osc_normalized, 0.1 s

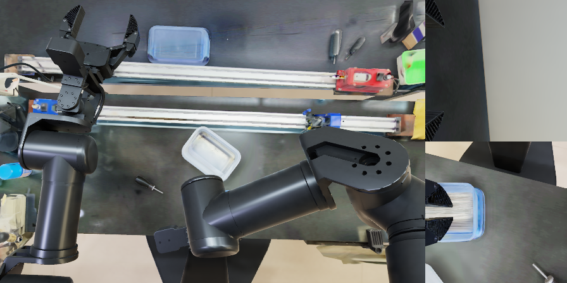R 116 -21 22, 0 0 -100, 96 28 0, 13. L 581 228 178, 95 -14 -28, -15 -99 -2, 105. Camera 289 -19 861, 1 1 -100, 3 -100 -1

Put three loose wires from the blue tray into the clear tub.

[0.000, 0.000, 0.000, 0.000, 0.000, 0.000, 0.89, 0.000, 0.000, 0.000, 0.000, 0.000, 0.000, -1.00]
